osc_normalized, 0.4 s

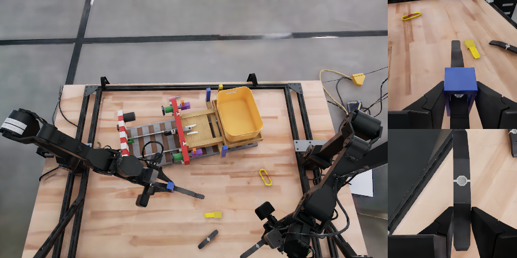R -283 -233 100, -27 42 -87, 84 55 0, 15. L -108 88 109, -22 -84 -50, -97 25 -1, 25. Camera -315 -10 1017, 43 1 -90, -1 -100 -1

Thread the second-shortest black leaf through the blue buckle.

[0.064, 0.165, 0.015, 0.012, 0.001, -0.158, 1.00, 0.000, 0.000, 0.000, 0.000, 0.000, 0.000, 1.00]
